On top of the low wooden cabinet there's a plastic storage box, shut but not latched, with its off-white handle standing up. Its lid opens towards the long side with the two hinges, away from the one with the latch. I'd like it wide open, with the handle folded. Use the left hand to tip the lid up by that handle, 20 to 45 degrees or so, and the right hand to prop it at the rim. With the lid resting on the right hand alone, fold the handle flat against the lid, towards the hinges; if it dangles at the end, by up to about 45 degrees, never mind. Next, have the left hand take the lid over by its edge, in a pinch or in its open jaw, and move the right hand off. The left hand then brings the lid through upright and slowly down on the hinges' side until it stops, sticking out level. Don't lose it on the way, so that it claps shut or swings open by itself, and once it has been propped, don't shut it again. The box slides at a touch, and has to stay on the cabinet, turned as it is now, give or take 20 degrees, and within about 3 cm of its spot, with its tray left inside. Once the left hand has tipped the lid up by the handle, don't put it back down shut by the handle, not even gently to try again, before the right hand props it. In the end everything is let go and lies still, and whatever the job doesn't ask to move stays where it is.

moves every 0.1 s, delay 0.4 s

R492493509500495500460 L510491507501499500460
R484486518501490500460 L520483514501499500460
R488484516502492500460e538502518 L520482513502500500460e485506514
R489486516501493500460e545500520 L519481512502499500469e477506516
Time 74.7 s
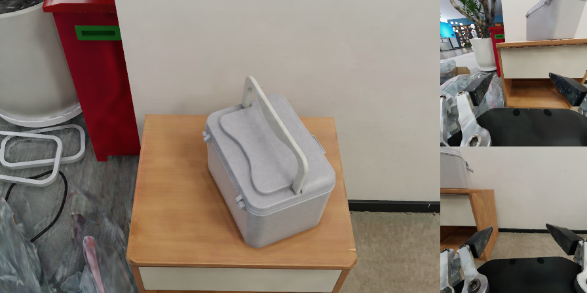C553 R611722303501507600600493499102e611714135 L487720301493505600600505506102e496714133

R482487519500489500460 L524481514502499501480
R479481523502488500460 L530475517503500500490
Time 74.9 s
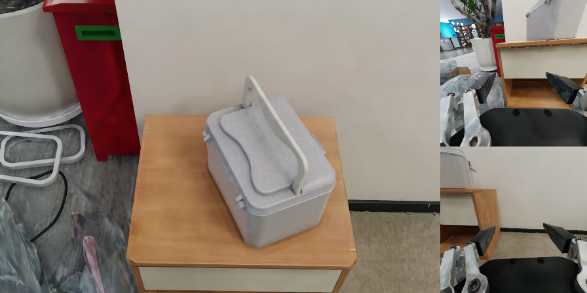C553 R607719306494506600600493507073e615714138 L491717304492505600600506507073e496715135

R479478527502486500466 L531472521503499500500e496511532
R475474532501484501480e532502546 L535466525503498500500e494512541
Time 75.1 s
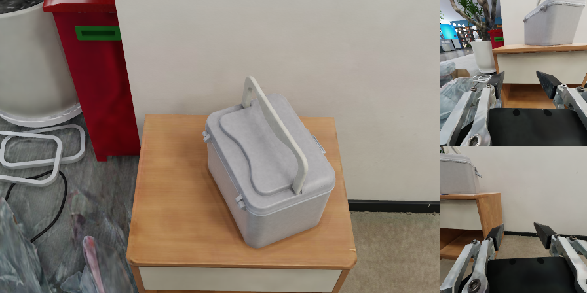C553 R605717309490506599599494511050e622715142 L493715306490504599599506509052e494717138

R476470535502483500494e531500553 L540463527503499500500
R474470534502482500500 L539463526503499500500
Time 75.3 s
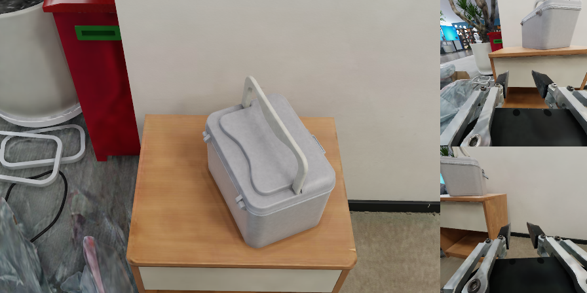C553 R601713313481505598598494519021e628715148 L499710309490502600599506510043e493718143

R476471534502483501500 L536462526504499500500e507507549
R477470534502484500500 L535462526504499500500e502505553
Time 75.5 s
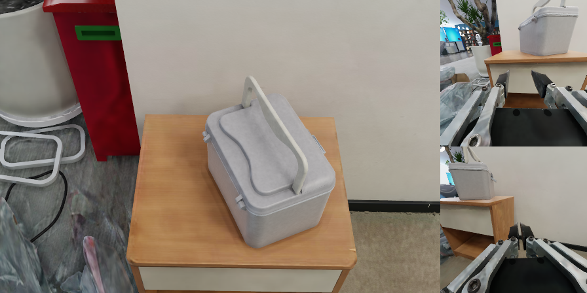C553 R595708319470504595595495530000e633716156 L504704314488501599599507512042e494720150

R478471534502483500500 L536461526503499501500
R478470535502483500500 L536461526503499500500
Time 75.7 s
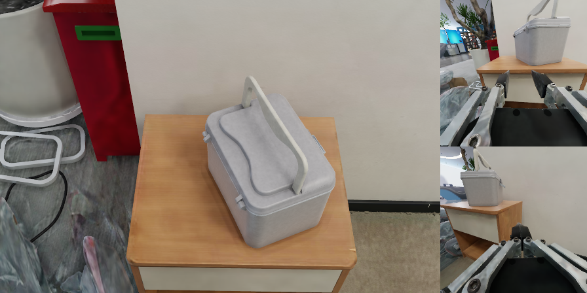C553 R589702325457503590590495543000e638716167 L512696320487499599599507513042e496722159

R480470535501484500500 L533459525503498500500e503494560
R480469534501483501500 L532460526503498501500e496490565
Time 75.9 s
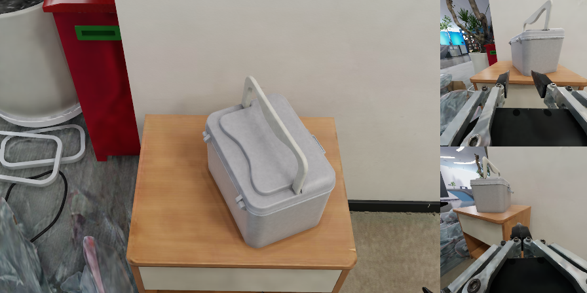C553 R583696331447501584584494553000e641715179 L518689325485496599599506515042e498723169

R482468534501483501500 L532456526504499502500
R484468536501484501500 L531458526503499502500
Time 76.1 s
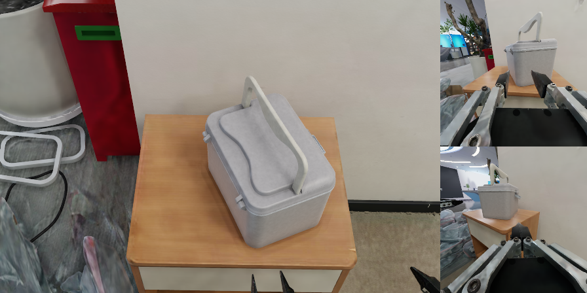C553 R578690338436499577577494564000e643712191 L524681330484494599598506516042e500723179

R486470532501486501500 L526461522503499501500e498477558
R488474528501487500500 L522464519503499501500e496475553
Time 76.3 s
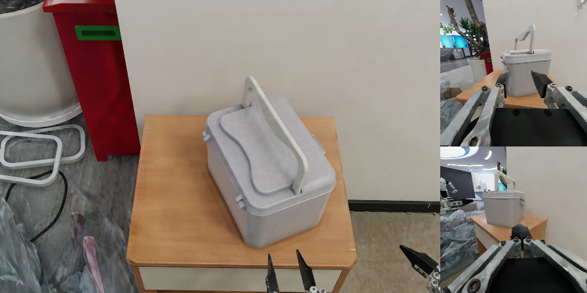C553 R572683343427498568568494573000e643708204 L530673335482493598598506518042e500722191

R495487517500493500500 L512479511
R500496509 L506492504
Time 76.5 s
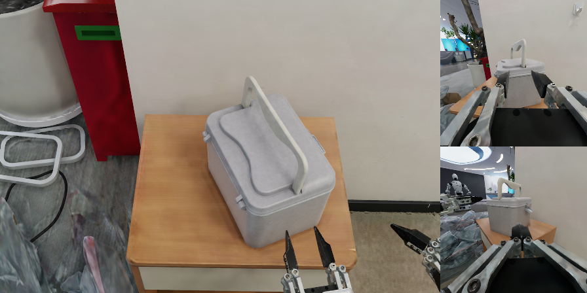C553 R568676349419497558558493581000e642702217 L535665340481491598598506520042e500718203

R500504501 L501502501
hold
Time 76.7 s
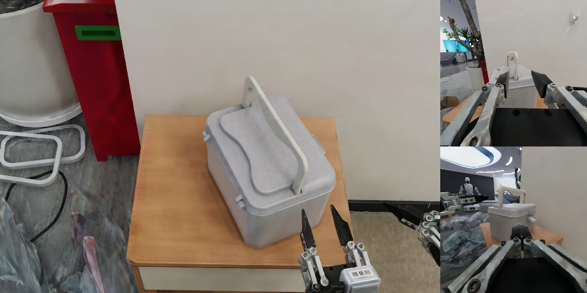C553 R565671354413496550550492586000e640696227 L539658344480489597598506521042e500714212

hold
hold
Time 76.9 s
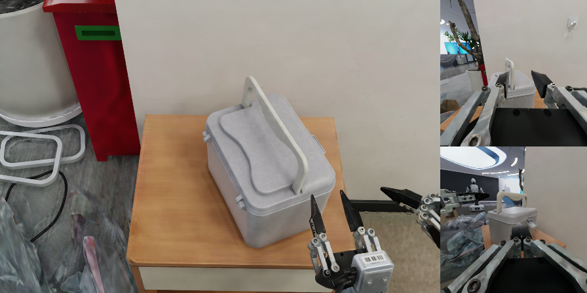C553 R565669356413496549549493587000e639693230 L541656345480488597598506521042e499712216

hold
hold
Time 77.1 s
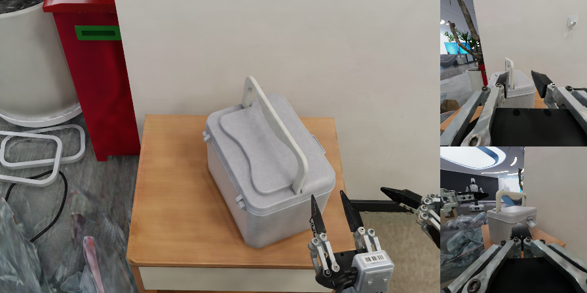C553 R565670356413496549549493587000e639693230 L541656345480488597598506521042e500712217

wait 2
L493498511500496500500
L486496522500492500500
L489496517500494500500e494485524
L492497516500495500500e493485523
L494496517501495501500
L493496518500494501500
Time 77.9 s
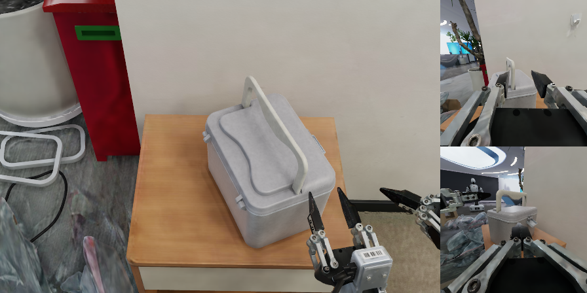C553 R565670356413496549549493587000e639693230 L538655349475489596596506526042e499710220

L494498513500495500500
L495498511500497500500e492485518
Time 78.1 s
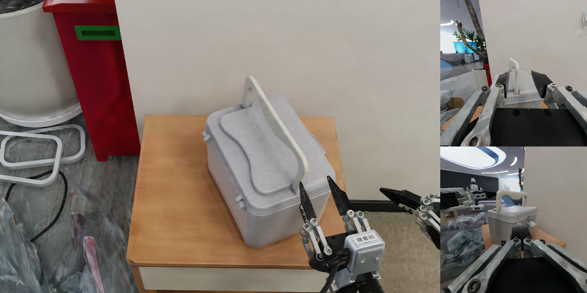C553 R565670356413496549549493587000e639693230 L536655352472489595595506529042e499707224

L496499510500497500500e487484519
L497495508
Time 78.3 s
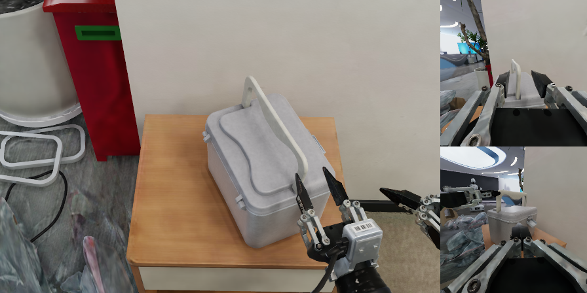C553 R565670356413496549549493587000e639693230 L535655355468489594594507533042e499705227

L499497507500498500500
L497499507
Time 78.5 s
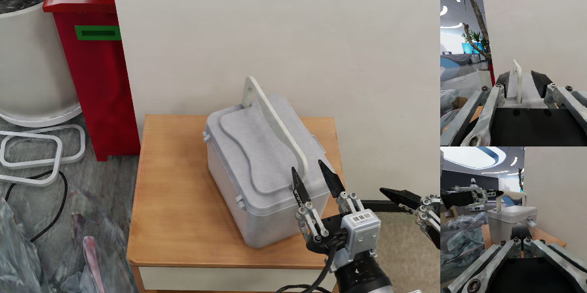C553 R565670356413496549549493587000e639693230 L533655358466489593593506535042e499702230

L497499507500498500500e493486514
L497499506e490485515
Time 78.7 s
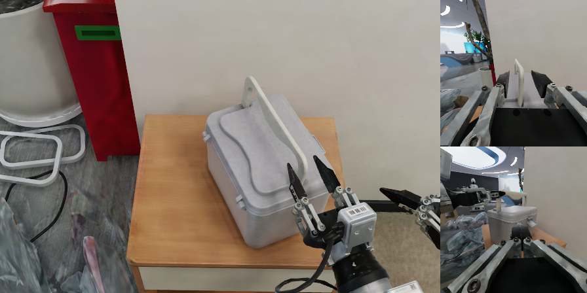C553 R565670356413496549549493587000e639693230 L533654359464488593593506537042e497700233

L500496504
L501498501
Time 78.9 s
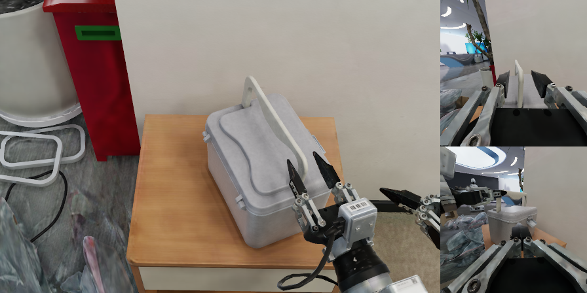C553 R565670356413496549549493587000e639693230 L532654360463489592592507538042e497698235

hold
hold
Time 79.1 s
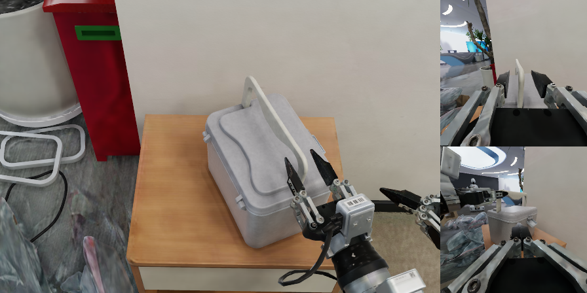C553 R565670356413496549549493587000e639693230 L531654362461489592592507539042e496696236

hold
hold
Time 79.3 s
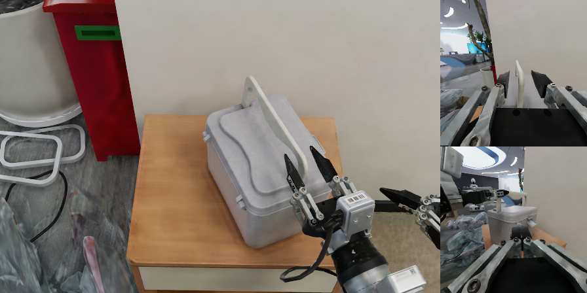C553 R565670356413496549549493587000e639693230 L531653362461489592592507539042e495695237

R498498501 L501500499500500499460
R495496502 L501501499500500499460
R492494503 L501501499501500499469
R492491503 L500501499500500500488e494494505
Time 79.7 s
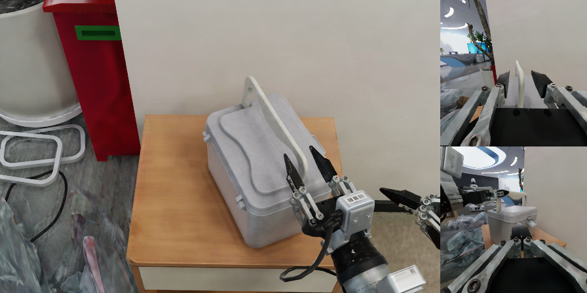C553 R565670356413496549549493587000e639693230 L531653362461489592592507539042e495695237

R491491503 L500501500500500500490e492493506
R491491504 L501501500500500501490
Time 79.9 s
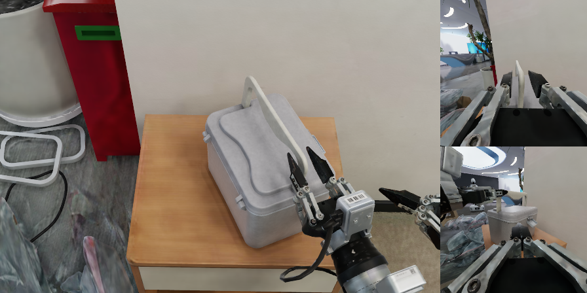C553 R564670356413497549549493587000e639693231 L531653362461489592592506539012e495695237

R490491504 L497498499502500496490
R490490504 L494495498503500492490
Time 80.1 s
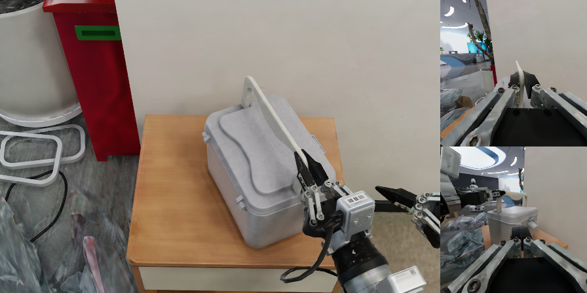C553 R562668357413496549549493587000e638693231 L531653362461489592592506539010e494694238

R490490504 L489491496505499487490
R489489505 L486489494506499484490
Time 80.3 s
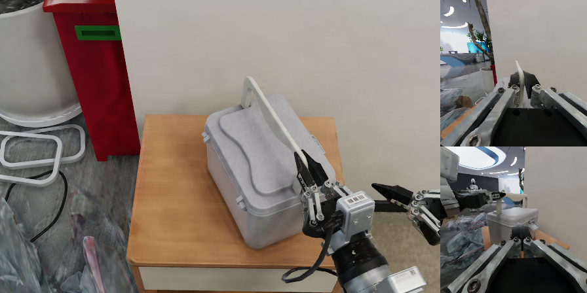C553 R560667357413496549549493587000e637693232 L531653362461488592592506539010e493694239

R489490505 L484490493507500482490e496501499
R490490505 L483491493507500482490e495501499
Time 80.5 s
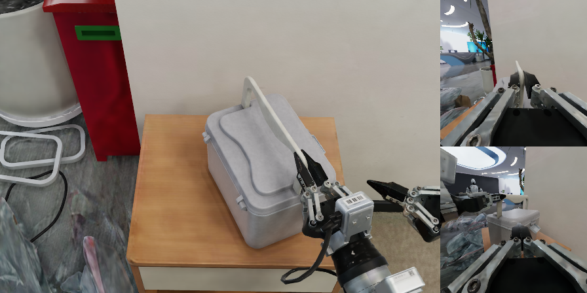C553 R558666358413497549549494587000e636692233 L530653362461488591592500539010e493694239

R491492505 L482490493507499483490
R492492505 L483490493507499483490
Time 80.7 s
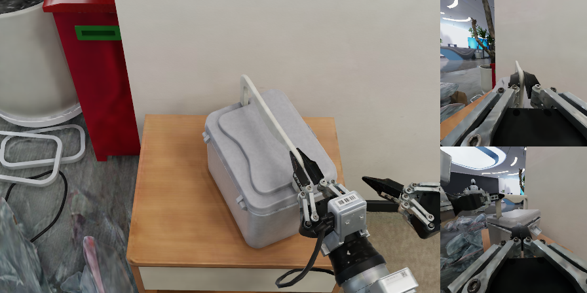C553 R556664358413496549549493587000e635692234 L528650361459488591591488540010e493695238

R496495504 L489495495504500489490
R497496503 L491497496503500491490
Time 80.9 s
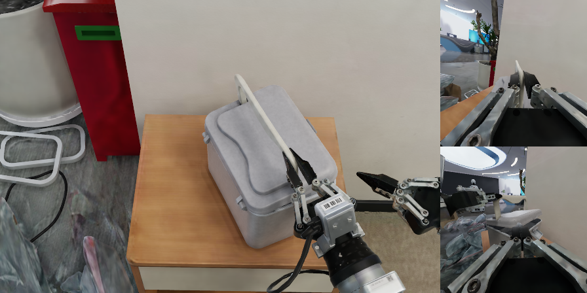C553 R554662359413496549549493587000e634691236 L525649359458489590589475538010e493695237

R497497504 L491498496504500490490e494499500
R496496503 L490497496504500490490e493498501
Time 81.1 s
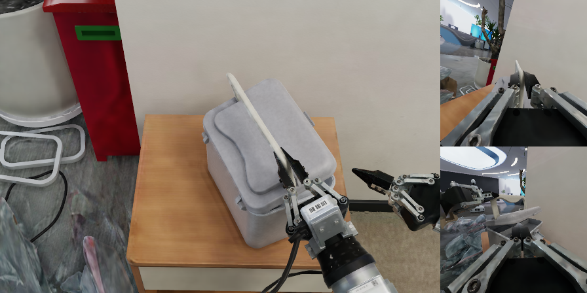C553 R552660360413496549549493587000e633691237 L521647358456490589585462537010e493696237

R498496503 L492496497503500493490
R499497503 L493497497503499494490
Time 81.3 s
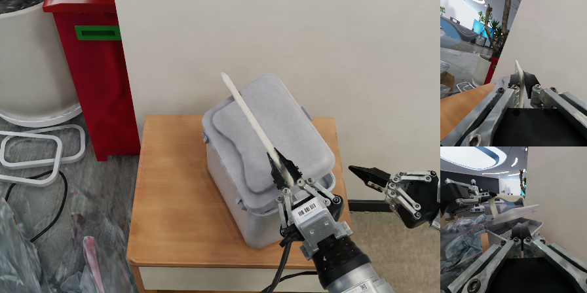C553 R551660360413496549549493587000e632690237 L520646357455490589582457536010e492696236

R498497503 L493498497503499494490
R498497503 L492498497503500493490
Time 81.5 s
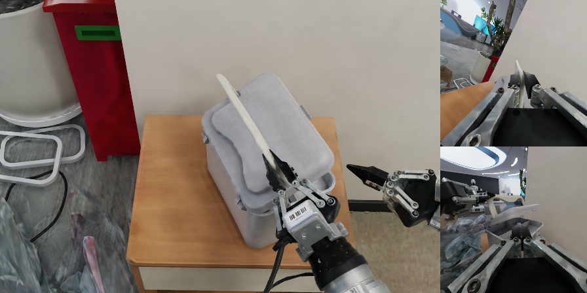C553 R550659360413496549549493587000e632690238 L518646356455491589579450535010e492696236

R498497503 L492498497503500493490e494499500
R499498503 L496499498502500496490e494498501
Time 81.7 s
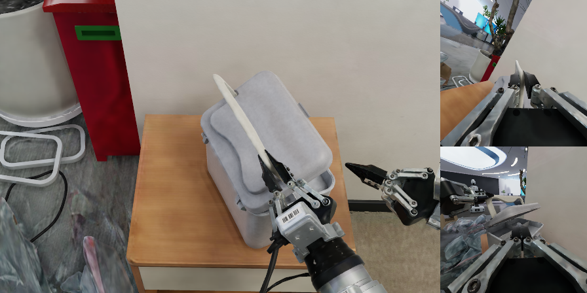C553 R550659360413496549549493587000e631690238 L517646356454491589577446534010e491696236

R500499502 L499498499
R501499502
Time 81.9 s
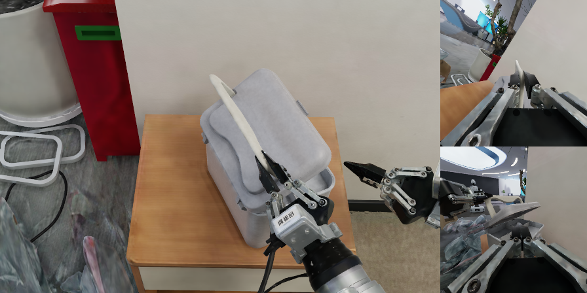C553 R549658361413496549549493587000e631689238 L515645355454492588574442533010e491697236

R501499502
R501499502
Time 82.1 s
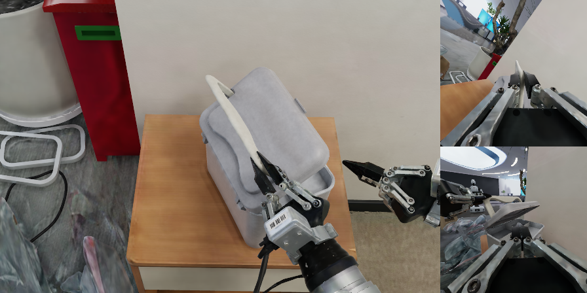C553 R548658361413496549549493587000e631689239 L514646355453492588572439532010e490697236

hold
hold
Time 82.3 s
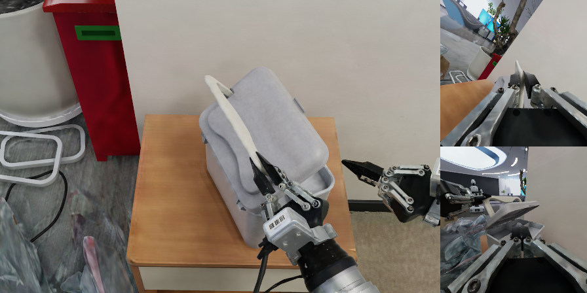C553 R548658361413496549549493587000e631689239 L514645355453492588572439532010e490697236

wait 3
R489498506
R481497511
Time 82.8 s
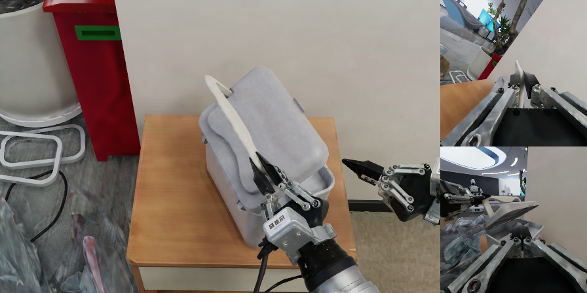C553 R549658361413496549549493587000e630689239 L514645355453492588572439532010e490697236

R480496509
R486498508
R488499508
R488499506
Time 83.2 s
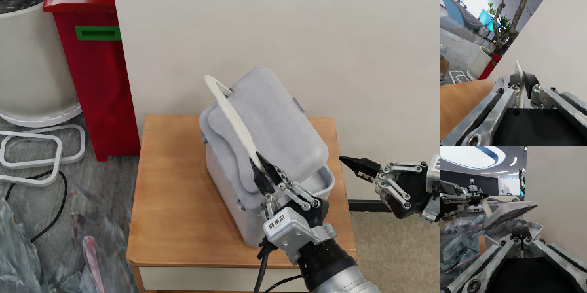C553 R544657363413496549549493587000e628688241 L514645355453492588572439532010e490697236

R493499505e502493504
R494499504e505493503
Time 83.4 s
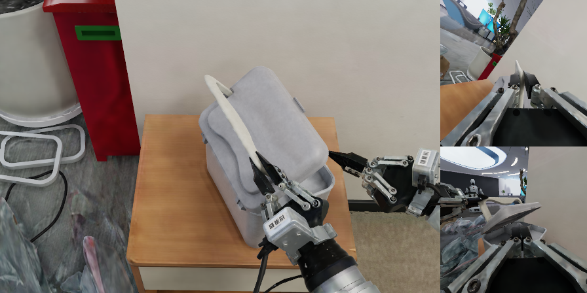C553 R542657365413497549549493587000e626687243 L514645355453492588572439532010e490697236

R495500503
R494499503
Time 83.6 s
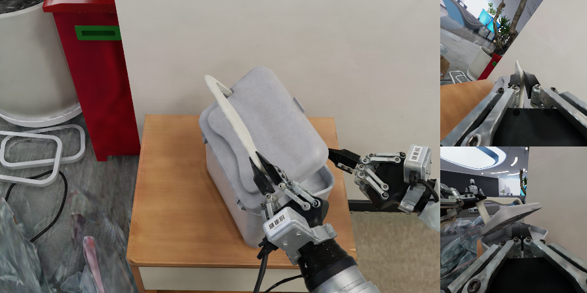C553 R539656366413496549549493587000e625686244 L514645355453492588572439532010e490697236

R494498503
R495497501
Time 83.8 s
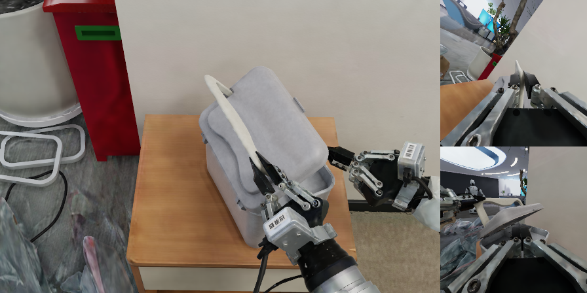C553 R538656367413496549549493587000e625685244 L514645355453492588572439532010e490697236

R496497501
R497498500e505496501
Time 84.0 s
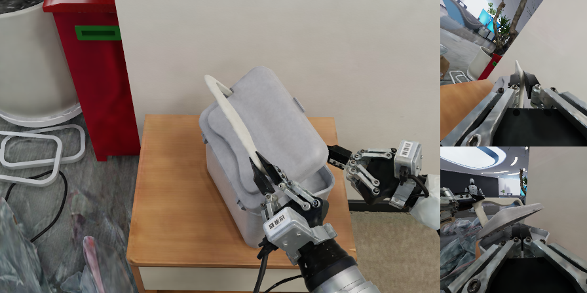C553 R537656368413497549549493587000e624684245 L514645355453492588572439532010e490697236

R498498500e505497501
hold
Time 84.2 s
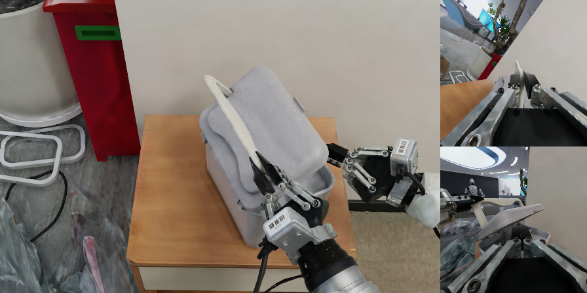C553 R536655368413496549549493587000e624683246 L514645355453492588572439532010e490697236

hold
hold
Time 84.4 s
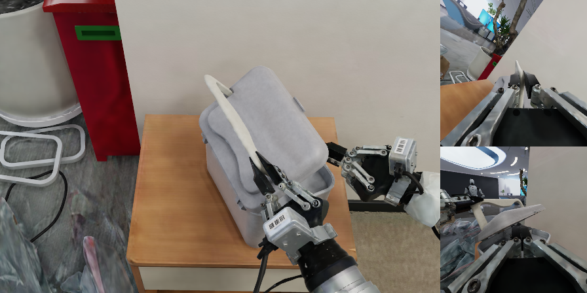C553 R534655368413496549549493587000e624683246 L514645355453492588572439532010e490697236

hold
R500499499 L500500499500500500538
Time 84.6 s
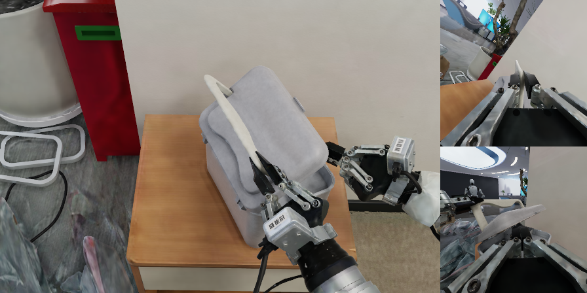C553 R535655368413497549549493587000e625682246 L514645355453492588572439532010e490697236

R499498499 L500500499500500500538
R499498499 L500502499499500500532
L499504500499500500513
L499505500
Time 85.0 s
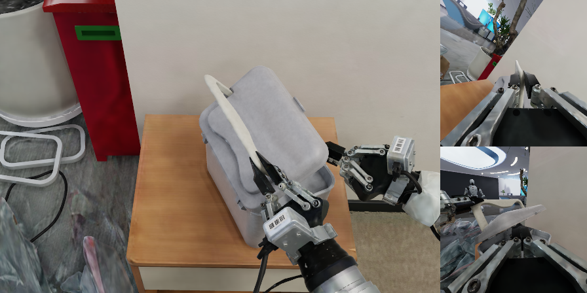C553 R535655368413497549549493587000e625682246 L514645355453491588572438532015e490696236

L499505501
L499506501
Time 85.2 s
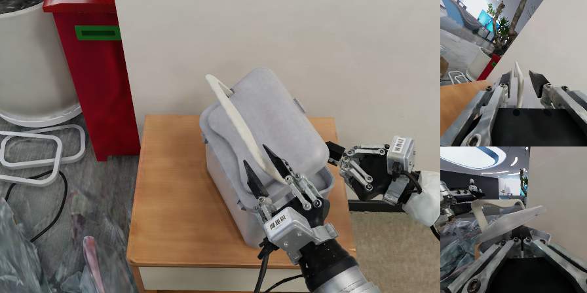C553 R534655368413497549549493587000e625682246 L514644354454491588572438532045e490696236

L499506501
L499506501
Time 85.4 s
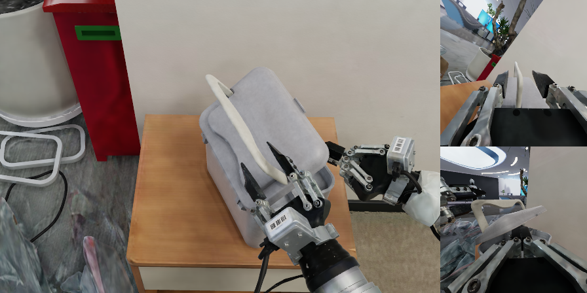C553 R534655368413497549549493587000e625682246 L515644354454491588572438531047e490696236

L499506501
L499506501
L499505501
L499504500
L499503500
hold
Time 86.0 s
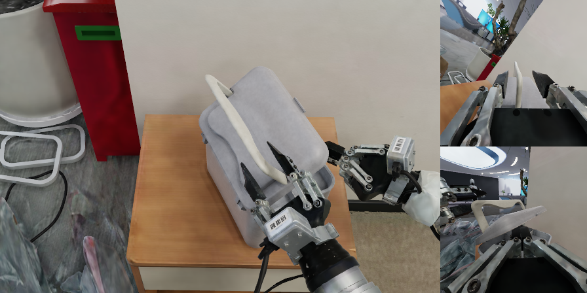C553 R534654368413497549549493587000e625682246 L514644354454491588572438531047e490696236

hold
hold
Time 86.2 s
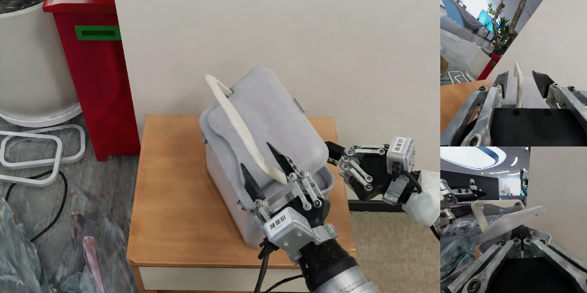C553 R534654368413497549549493587000e625682246 L514645355454491588572438532047e490697236

L498508498498502507500
L496514496497505515500
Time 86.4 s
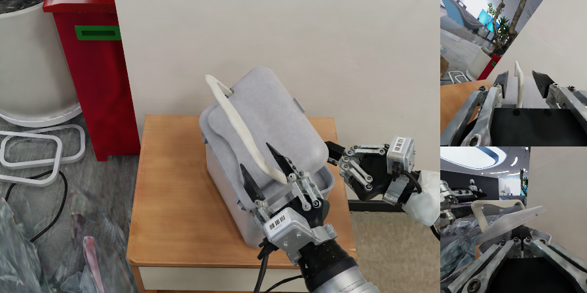C553 R534654368413496549549493587000e625682246 L514645355454491588572438532047e489697235

L492512495498507518500
L490505494498507518500
L488502493498507518500
L489503493498507518500
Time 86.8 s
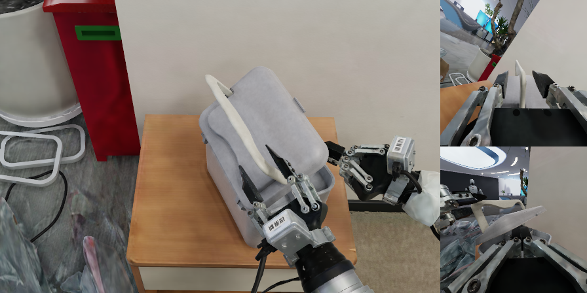C553 R534654368413496549549493587000e625682246 L513648354457489590579447531047e483698233

L491507493498507517500
L493509493498507517500e463495480
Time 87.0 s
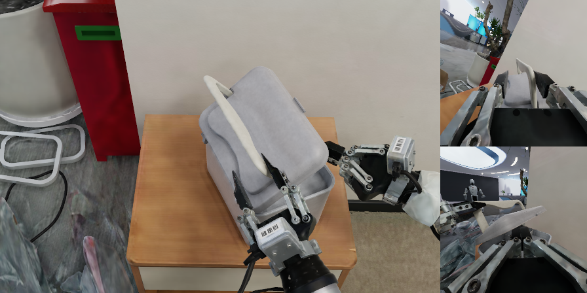C553 R534654368413496549549493587000e625682246 L511649353463486592587459528047e475698230

L494511494497507518500e465494480
L495512495497507518500
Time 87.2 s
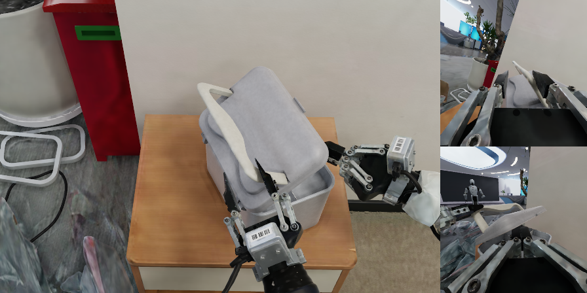C553 R534654368413496549549493587000e625682246 L508650352470483594593471525047e466697227

L497510496498507518500
L500511496498507518500
